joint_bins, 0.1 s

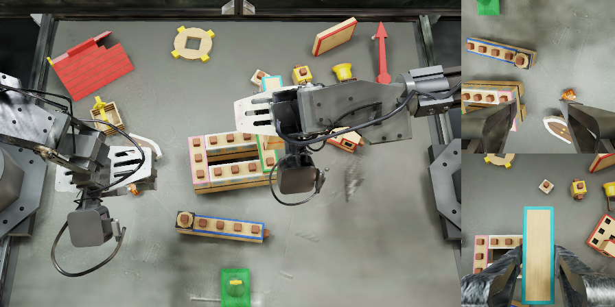R joints 6 8 0 -32 81 -85, 75 -57 217, 49 10 -87, 14 -99 -3, 31. L joints -12 -17 37 4 55 75, -43 162 152, -2 -28 -96, -7 96 -28, 47. Camera -267 12 839, 38 0 -92, 1 -100 0

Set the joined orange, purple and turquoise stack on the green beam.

129 129 130 128 126 129 0 128 127 127 127 130 121 222
